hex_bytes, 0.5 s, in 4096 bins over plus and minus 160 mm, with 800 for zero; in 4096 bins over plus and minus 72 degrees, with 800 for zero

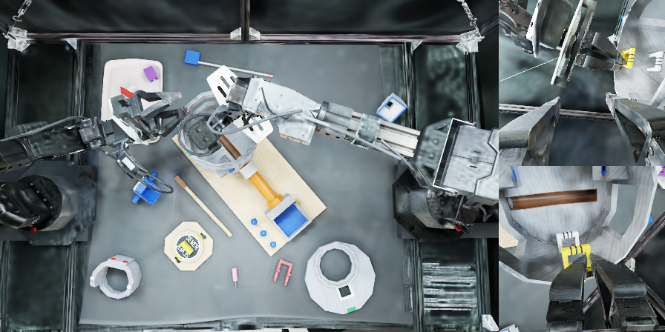R -17 687 194, -18 97 18, -61 -25 75, 2. L -121 620 182, 96 -5 28, 10 99 -14, 53. Camera 846, 2 99 10, 100 -2 0

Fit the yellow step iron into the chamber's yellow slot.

7F57E78387FB817802FFF80080080080080080026A
